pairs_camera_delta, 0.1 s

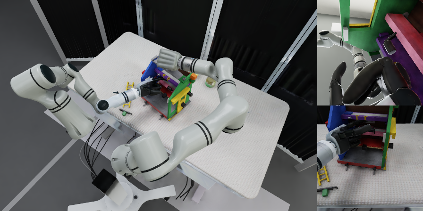R 48 -188 960, 9 20 97, -97 -21 13, 20, tips -15 98 107, -32 117 133, -29 87 77, -41 86 60, -60 81 54. L 23 -94 1004, 80 -12 -59, 40 -62 68, 96, tips 24 71 132, 41 155 140, 36 84 80, 48 85 63, 64 81 53. Camera 976, 0 -55 -83

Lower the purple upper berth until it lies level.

R: position x=+0 y=+0 z=+0 rotation rx=+0.0 ry=+0.0 rz=+0.1 grip=-20 thumb thumb_x=+0 thumb_y=+0 thumb_z=+0 index index_x=+0 index_y=+0 index_z=+0 middle middle_x=+0 middle_y=+0 middle_z=+0 | L: position x=+0 y=+5 z=+3 rotation rx=-0.2 ry=+0.0 rz=+0.2 grip=+6 thumb thumb_x=+0 thumb_y=+1 thumb_z=+0 little little_x=+0 little_y=+0 little_z=+0
